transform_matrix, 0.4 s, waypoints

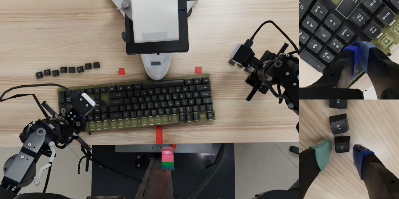R 276 -271 17, 14 -2 -99, 82 -56 13, 26. L 154 211 40, 19 -19 -96, -71 -70 -1, 0. Camera 147 -7 853, 7 4 -100, -1 -100 -4
right matrix: 0.559 0.816 0.143 0.276 0.827 -0.562 -0.023 -0.271 0.062 0.131 -0.989 0.017; gripper: 0.026
left matrix: 0.674 -0.713 0.195 0.154 -0.688 -0.702 -0.187 0.211 0.270 -0.007 -0.963 0.040; gripper: 0.000

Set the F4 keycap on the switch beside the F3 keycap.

right matrix: 0.560 0.816 0.145 0.276 0.826 -0.563 -0.023 -0.271 0.063 0.133 -0.989 0.016; gripper: 0.011
left matrix: 0.674 -0.713 0.195 0.154 -0.688 -0.702 -0.188 0.211 0.270 -0.007 -0.963 0.040
